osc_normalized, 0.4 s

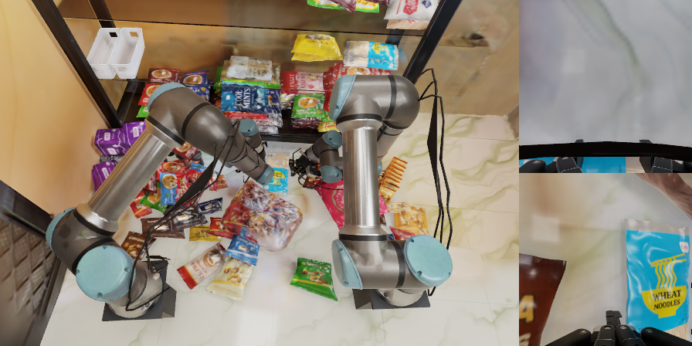R 540 -155 19, 6 42 -91, 12 90 42, 0. L 563 -19 22, -3 -21 -98, 99 -14 0, 60. Camera -189 27 1266, 51 -2 -86, -4 -100 0

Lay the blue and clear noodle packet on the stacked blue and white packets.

[0.002, 0.021, 0.001, 0.000, 0.000, 0.000, 1.00, -0.002, -0.017, 0.000, 0.000, 0.000, 0.000, -0.36]
